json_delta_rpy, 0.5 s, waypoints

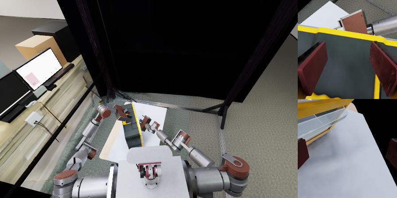R 723 69 124, 80 35 -48, 60 -55 58, 83. L 615 166 370, 26 -63 -73, -92 -39 0, 45. Camera -121 0 1387, 67 -2 -74, -6 -100 -3

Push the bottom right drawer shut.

{"right": {"position": {"x": -3.2, "y": -9.4, "z": 2.7}, "rotation": {"roll": 0.3, "pitch": 0.2, "yaw": 0.0}, "grip": 1.00}, "left": {"position": {"x": 0.1, "y": 0.0, "z": -0.1}, "rotation": {"roll": 0.0, "pitch": -0.1, "yaw": -0.1}, "grip": 0.55}}
